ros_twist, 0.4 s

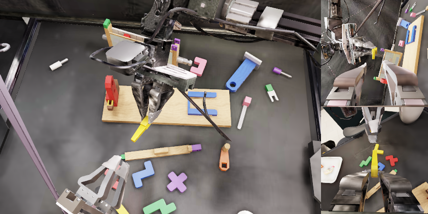R 42 10 199, -71 13 -69, 41 88 -25, 12. L -55 49 192, 91 -42 -1, -10 -20 -97, 27. Camera -168 -42 699, 42 5 -90, 11 -99 -1

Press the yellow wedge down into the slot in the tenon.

right_twist: {linear: {x: 0.000, y: 0.000, z: -0.001}, angular: {x: 0.00, y: 0.00, z: -0.01}}
right_gripper: {position: 0.000}
left_twist: {linear: {x: 0.015, y: -0.009, z: -0.002}, angular: {x: 0.02, y: -0.03, z: -0.02}}
left_gripper: {position: 0.028}
